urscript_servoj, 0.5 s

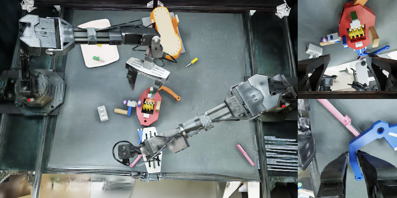R joints 25 39 -25 0 75 19, -228 -3 34, 0 -1 -100, 99 12 0, 13. L joints 13 25 -9 -30 89 -49, -22 46 122, -53 14 -83, -40 -91 10, 69. Camera -284 22 937, 28 0 -96, 2 -100 1
servoj([0.4394, 0.6881, -0.4304, -0.0026, 1.3028, 0.3354]) # right
rq_move(206) # right
servoj([0.2224, 0.4311, -0.1632, -0.5170, 1.5518, -0.8476]) # left
rq_move(1) # left

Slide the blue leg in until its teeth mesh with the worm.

servoj([0.4297, 0.6705, -0.4224, -0.0036, 1.3031, 0.3261]) # right
rq_move(255) # right
servoj([0.2489, 0.6151, -0.3898, -0.6469, 1.6486, -1.0307]) # left
rq_move(0) # left
